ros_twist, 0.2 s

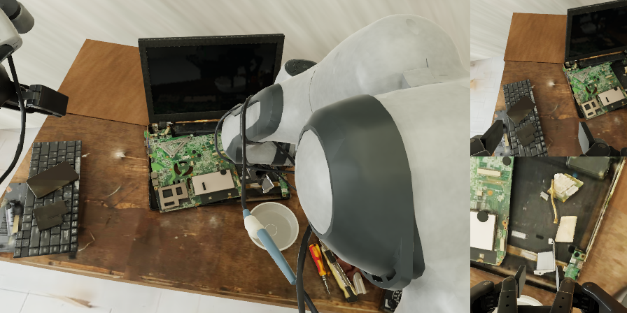R 482 -108 51, -1 3 -100, 50 -86 -3, 43. L 345 287 386, 48 -1 -88, 0 -100 1, 89. Camera 4 -22 845, 55 0 -83, 11 -99 8

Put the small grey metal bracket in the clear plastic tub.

right_twist: {linear: {x: 0.008, y: 0.009, z: -0.033}, angular: {x: -0.04, y: 0.01, z: 0.03}}
right_gripper: {position: 0.042}
left_twist: {linear: {x: 0.000, y: 0.000, z: 0.000}, angular: {x: 0.00, y: 0.00, z: 0.00}}
left_gripper: {position: 0.089}
